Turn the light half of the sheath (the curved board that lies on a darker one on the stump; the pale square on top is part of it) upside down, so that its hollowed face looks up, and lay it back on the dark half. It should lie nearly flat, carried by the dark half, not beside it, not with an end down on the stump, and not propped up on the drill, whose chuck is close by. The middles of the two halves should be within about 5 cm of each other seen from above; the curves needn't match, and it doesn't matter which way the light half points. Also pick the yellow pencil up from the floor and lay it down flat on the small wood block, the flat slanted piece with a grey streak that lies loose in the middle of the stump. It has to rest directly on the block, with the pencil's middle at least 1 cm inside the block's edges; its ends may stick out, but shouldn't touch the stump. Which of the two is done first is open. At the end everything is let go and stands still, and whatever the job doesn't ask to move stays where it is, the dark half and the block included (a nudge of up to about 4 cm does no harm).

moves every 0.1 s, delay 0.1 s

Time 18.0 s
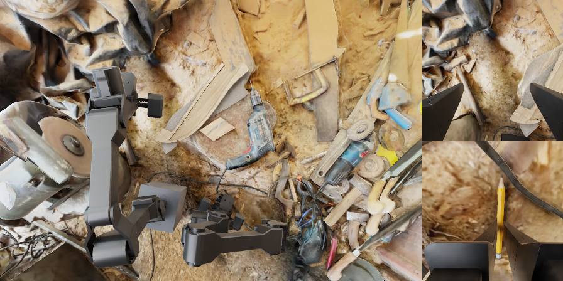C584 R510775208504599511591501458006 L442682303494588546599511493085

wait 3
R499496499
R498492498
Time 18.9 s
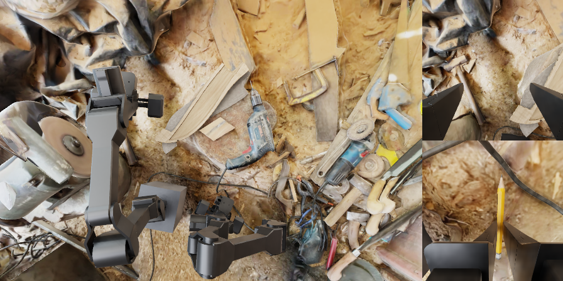C584 R508765207501599511590504457006 L442683303494588546599511493085

R498448498500502503495
R498449502499504502495
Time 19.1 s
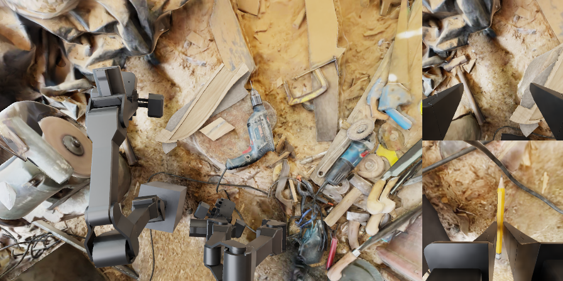C584 R508755206499599511590506457006 L442683303494588546599511493085

R492446511498506501495
R488443517498508500495
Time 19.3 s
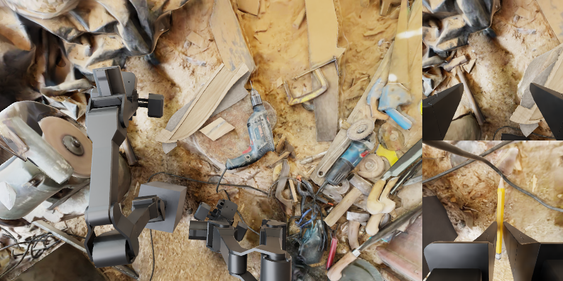C584 R507744207498599511588506453006 L442683303494588546599511493085

R485440527497509498495
R484438535496510497495
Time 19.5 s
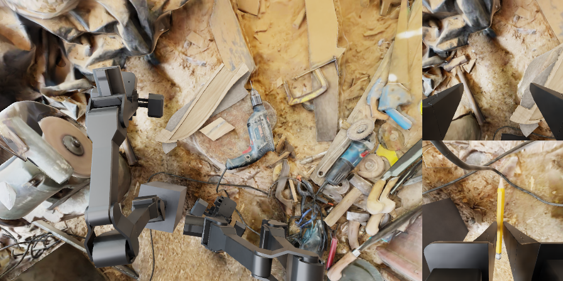C584 R505733211500600509585505448006 L442683303494588546599511493085

R484442544495510497495
R486447549495511497495
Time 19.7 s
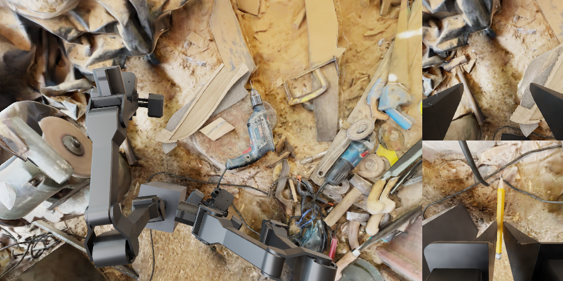C584 R501721219503600506582501442006 L442683303494588546599511493085

R490456557496511498495
R492463562496511499495
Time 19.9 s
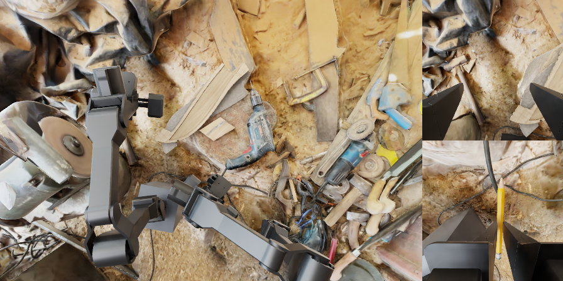C584 R498711229505600502577497436006 L442683303494588546599511493085

R498477567497511500495
R501486571498511501495
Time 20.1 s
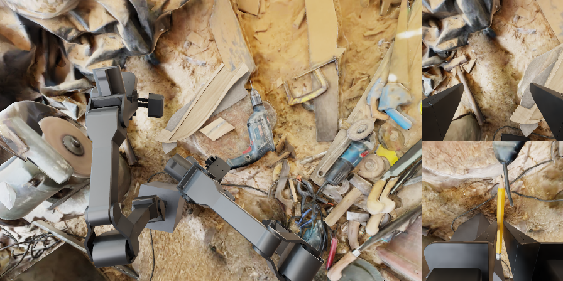C584 R497704242506600499571495430006 L442683303494588546599511493085

R505501572500511503495
R508511571501511503495
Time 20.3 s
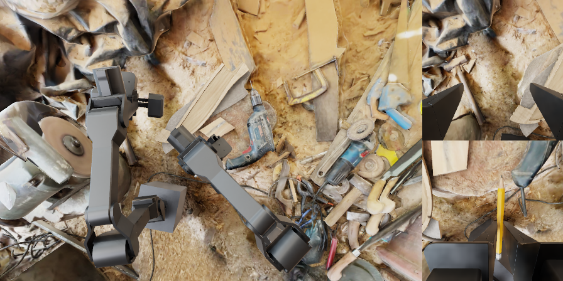C584 R497702257504600498565495425006 L442683303494588546599511493085

R510520561503509503495
R509522554504507502495
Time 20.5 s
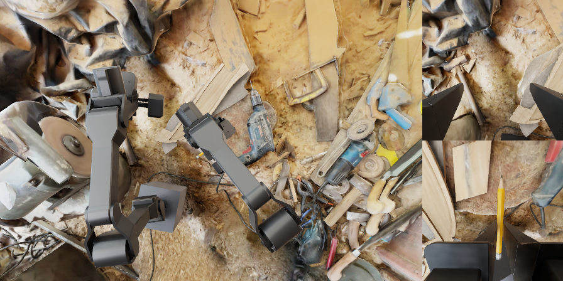C584 R499706270502600498559498420006 L442683303494588546599511492085

R507519535503505501495
R504513523503503501495
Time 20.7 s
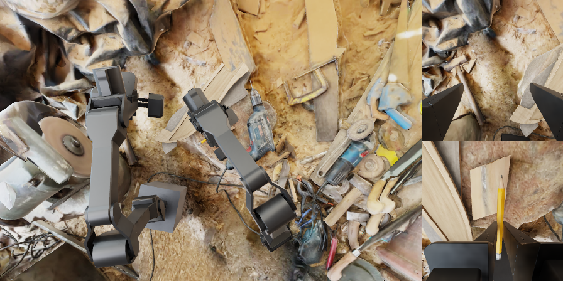C584 R501710280500600501556500417006 L442683303494588546599511492085

R502507509
R500502503
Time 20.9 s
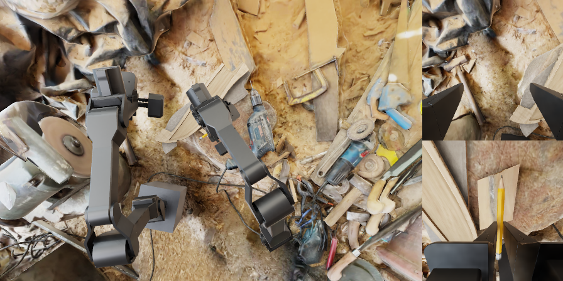C584 R502712283500600502554502416006 L442683303494588546599511492085

hold
hold
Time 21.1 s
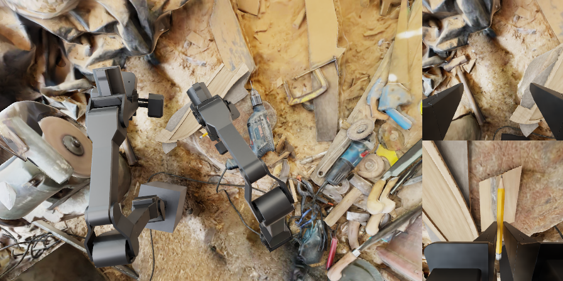C584 R502713284500600502554502416006 L442683303494588546599511492085

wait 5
R503504502
R506507504501501499495
R507514505
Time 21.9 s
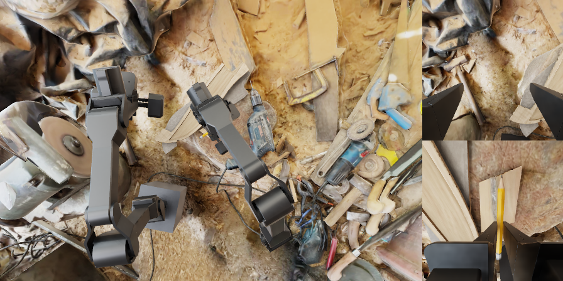C584 R502713284500600503554502416006 L442683303494588546599511492085

R507518506501502499495
R506518504
